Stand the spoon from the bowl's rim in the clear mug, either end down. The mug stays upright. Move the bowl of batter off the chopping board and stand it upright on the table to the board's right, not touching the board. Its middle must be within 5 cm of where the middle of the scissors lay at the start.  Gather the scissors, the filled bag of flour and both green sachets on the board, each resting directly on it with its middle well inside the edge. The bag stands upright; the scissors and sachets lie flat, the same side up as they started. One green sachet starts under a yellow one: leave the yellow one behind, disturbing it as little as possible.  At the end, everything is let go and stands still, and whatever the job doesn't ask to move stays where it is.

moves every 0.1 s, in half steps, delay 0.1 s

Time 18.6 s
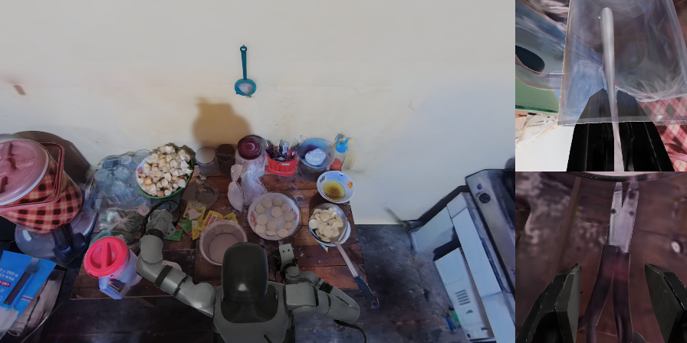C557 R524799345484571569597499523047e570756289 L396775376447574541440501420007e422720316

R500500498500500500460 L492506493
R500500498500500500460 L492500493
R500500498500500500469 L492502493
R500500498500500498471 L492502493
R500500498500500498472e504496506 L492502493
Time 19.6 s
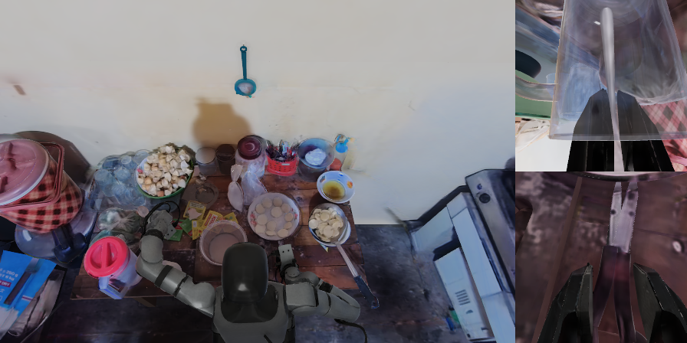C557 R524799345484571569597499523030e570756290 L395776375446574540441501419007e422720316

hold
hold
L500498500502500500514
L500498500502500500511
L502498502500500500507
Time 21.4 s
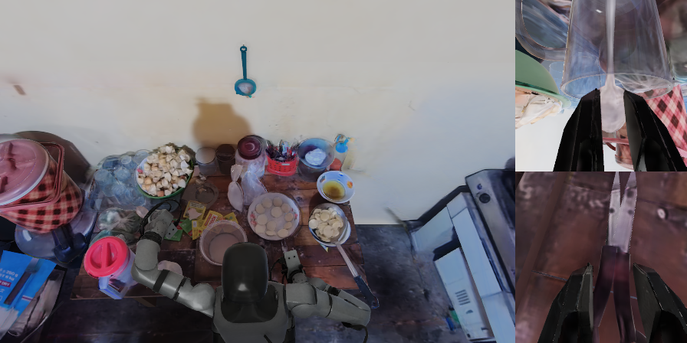C557 R529799337481574565595499530029e575745285 L399768372447575540442503418017e420717311

R511456483508478505490 L534450476
R511460489508482503490 L529456482
R482446523519478509490 L527468486498496494500
R464436550525474510490 L525472488499488486500
R471450540520478505490 L523478494501488486500
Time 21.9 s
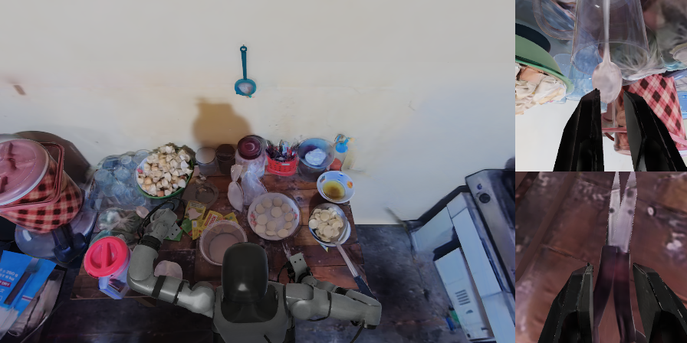C557 R532792335471571564590498543029e578732285 L404759368447575539444503417017e419715306

R465458542520482507490 L520488495499486482500
R459464547521482510490 L520490497499482480500
R454464553524480508490 L522488500502482478500
R466468552522480504490 L526490498502480474500
R474468556524478504490 L532492496500478470500
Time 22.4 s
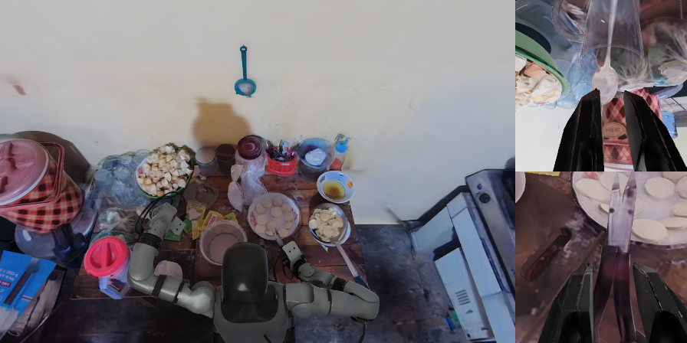C557 R523782346456556570583494556029e578734290 L408756367453583532456509411017e420714307

R485474547520482503490 L528494500500482476500
R505470550514488503490 L530496500500482476500
R518464559510492503490 L532500498500482474500
R520460562510496505490 L530502498498484474500
R534462557506500506490 L530504498498486476500
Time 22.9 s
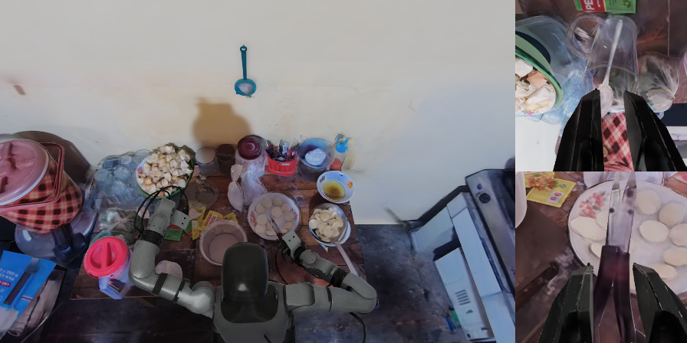C557 R522776357447548570576490564029e578735294 L414755366466591525472515405017e420713308

R551464552500502506490 L530508498498486476500
R564458559502502506490 L534510498498484476500
R547462547504502506490 L526506500497488482500
R547460547504502506490 L526508500497490482500
R553458550504502506490 L526510498495488480500
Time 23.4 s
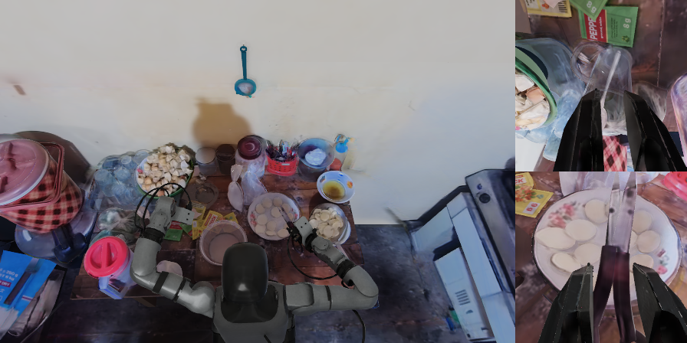C557 R531772366445549568576495565029e578731296 L420756366478595521484517403017e421712310

R566454559504502506490 L532512498496486476500
R553464546502504504490 L526508500497490482500
R555466544502504504490 L528510498495488480500
R559466544500502506490 L532514498496486476500
R565462551502504504490 L534514498494486474500
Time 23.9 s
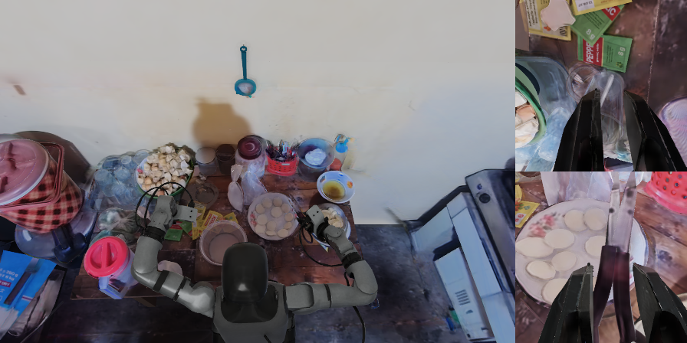C557 R541766375443547567576499565029e578731299 L425759365491598516496515401017e422713311

R556472538 L538516499494482470500
R548480529500504500490 L544518499492480465500
R533482520 L546520499491476463521
R519484513 L546518499489474463521
R509484509 L544518499489474463511
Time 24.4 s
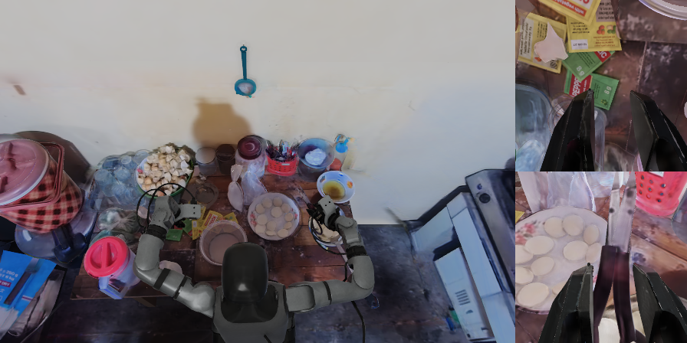C557 R550763381443547567577502564029e577732304 L433763364512599509514507401031e422714313

R507482511506502500490 L542518499489472461500
R507482511506502500490 L540516501491472463500
R505480510506502498490 L540514501491472463500
R503482508506500498490 L540514503491472463500
R504486506 L538514503491470463500
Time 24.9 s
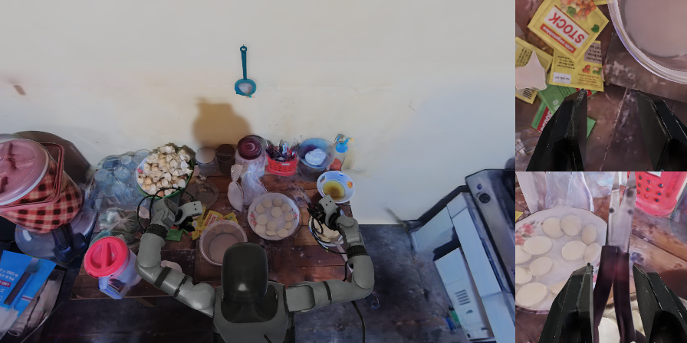C557 R550763381443547567577502564029e577732304 L441767364537593506534492406037e422717315

R504492502 L536512504492470465500
R502496502 L534508504494472468500
L524504504496480476500
L520502503497482480500
L518504503497484482500
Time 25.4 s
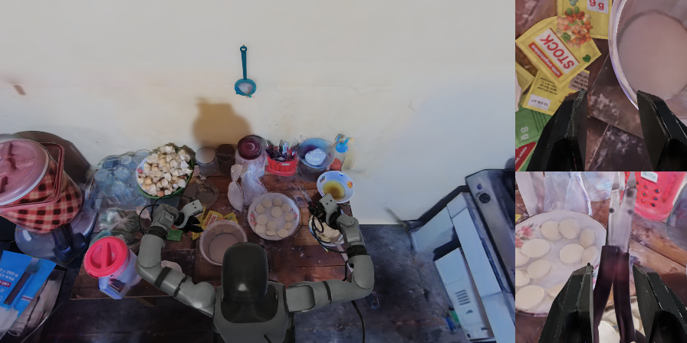C557 R551761382443546568577501564029e577732304 L447771364554584510549478415037e422719315

L516504501497484482500
L516504501497486482500
L512500501499490488500
L512500501499490488500
L514502501499488486500
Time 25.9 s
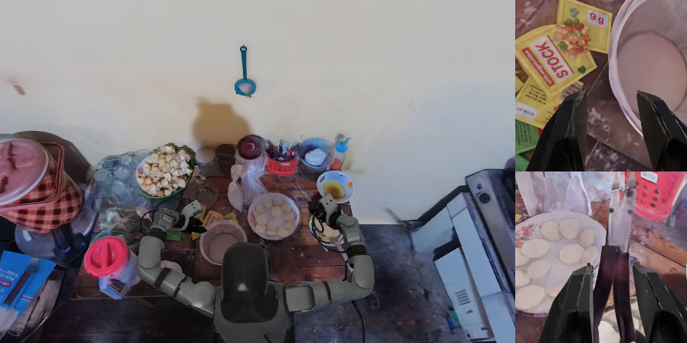C557 R551761382443546568577501564029e577732304 L450772364561578514554471421037e421721315

L512502499499490488500
L508498501501494492500
L504496500
hold
hold
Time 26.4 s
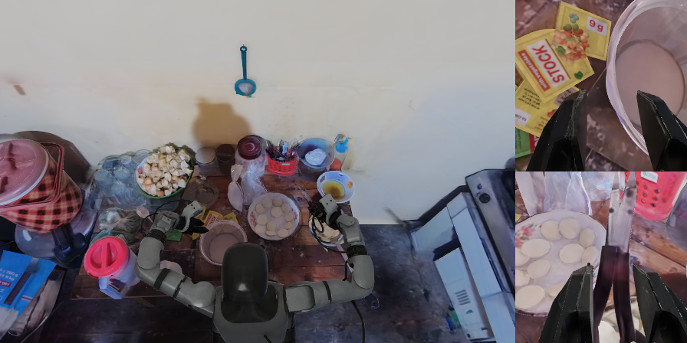C557 R551761382443546568577501564029e577732304 L451773364564575516557468424037e421721314

hold
hold
hold
hold
hold
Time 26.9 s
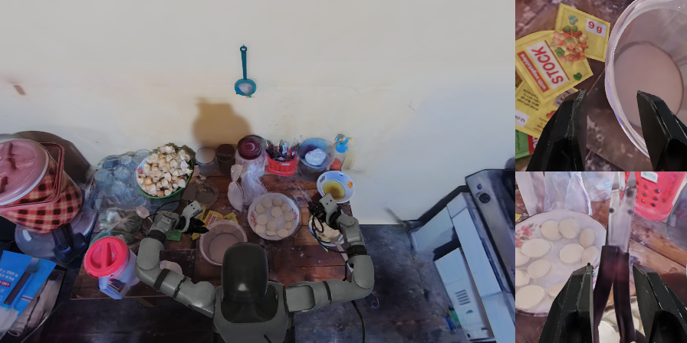C557 R551761382443546568577501564029e577732304 L451772364565574517557468424037e420721314

L506506500
L512512503
L524520504
L530524504
L524518504
L520516503500500498500
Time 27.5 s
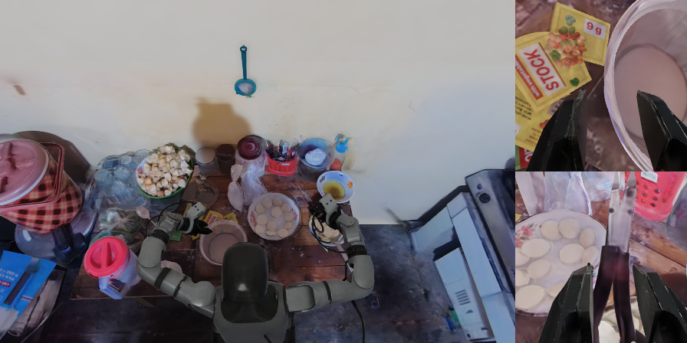C557 R551761382443546568577501564029e577732304 L455776365565574517557468424037e421723315

L520514503
L520514503
L516510503
L512508501
L512508501
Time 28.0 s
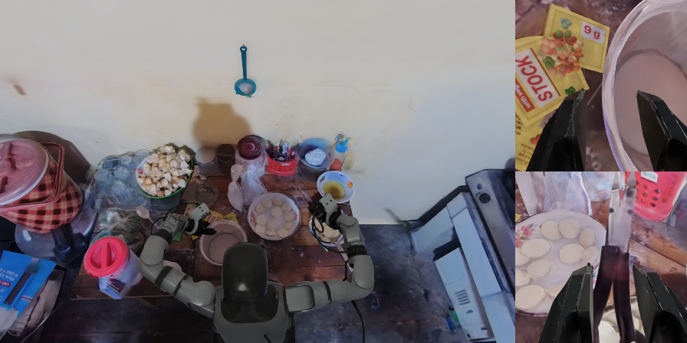C557 R551761382443546568577501564029e577732304 L458779365565574517557467425037e422724317

L514510501
L514510503
L510506503
L506502502
hold
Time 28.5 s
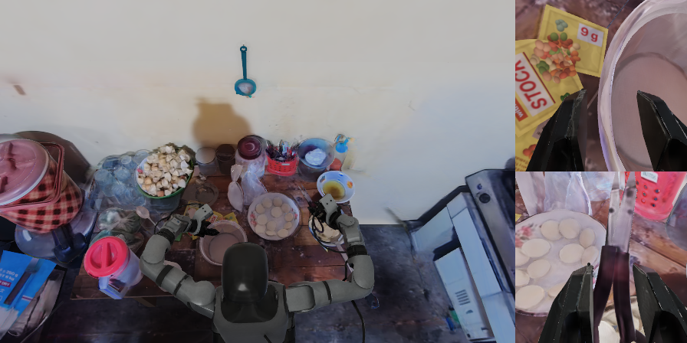C557 R551761382443546568577501564029e577732304 L460781365565574517557467425037e422725318

L502500500498500498463
L502500500498500498463
L502500500500500500478
L498502500500500502491
L498504500500500502492
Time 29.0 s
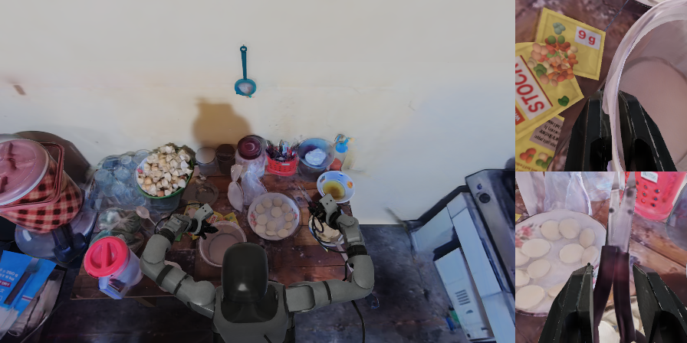C557 R551761382443546568577501564029e577732304 L461781365566573516556466425008e422725318

L498502500500500502492
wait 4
L496488498
L494476498
L496452494
L501436492
L535448484500508496493
